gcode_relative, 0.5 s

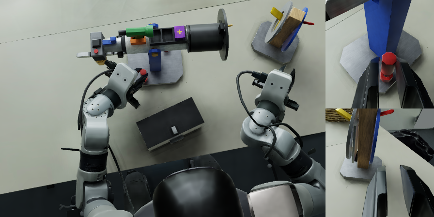R 266 -291 133, 70 -67 -22, -63 -74 23, 15. L 351 35 64, 54 -71 -45, -79 -61 1, 16. Camera 77 42 933, 20 -4 -98, -21 -98 0

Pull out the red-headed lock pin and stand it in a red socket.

T1 G91 G1 X0.0 Y0.0 Z0.0 A0.0 B0.0 C0.0 S14.3
T2 G91 G1 X0.0 Y0.0 Z0.0 A0.0 B0.0 C0.0 S29.2
